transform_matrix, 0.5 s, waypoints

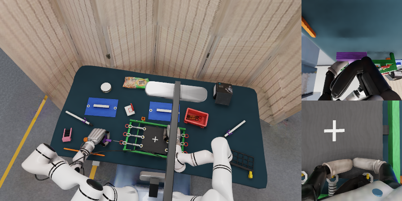R 371 -47 58, -7 38 -92, 99 -7 -10, 0, tips 15 98 105, 5 109 146, -8 77 94, -25 82 78, -43 75 77. L 306 300 57, -4 -70 -71, 100 -7 1, 12, tips 16 97 111, 44 110 139, 34 76 79, 51 74 70, 61 80 51. Camera 14 26 1205, 46 3 -89, 10 -99 2
right matrix: 0.099 0.993 -0.065 0.371 0.921 -0.067 0.384 -0.047 0.376 -0.098 -0.921 0.058; gripper: 0.000; thumb: 0.015 0.098 0.105; index: 0.005 0.109 0.146; middle: -0.008 0.077 0.094; ring: -0.025 0.082 0.078; little: -0.043 0.075 0.077
left matrix: 0.053 0.998 -0.044 0.306 0.713 -0.068 -0.698 0.300 -0.700 0.005 -0.714 0.057; gripper: 0.012; thumb: 0.016 0.097 0.111; index: 0.044 0.110 0.139; middle: 0.034 0.076 0.079; ring: 0.051 0.074 0.070; little: 0.061 0.080 0.051

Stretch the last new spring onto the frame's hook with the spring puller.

right matrix: 0.101 0.992 -0.073 0.369 0.923 -0.066 0.380 -0.048 0.372 -0.106 -0.922 0.056; thumb: 0.015 0.098 0.106; index: 0.005 0.108 0.146
left matrix: 0.045 0.998 -0.046 0.305 0.614 -0.064 -0.787 0.286 -0.788 0.007 -0.615 0.046; gripper: 0.000; index: 0.044 0.110 0.138
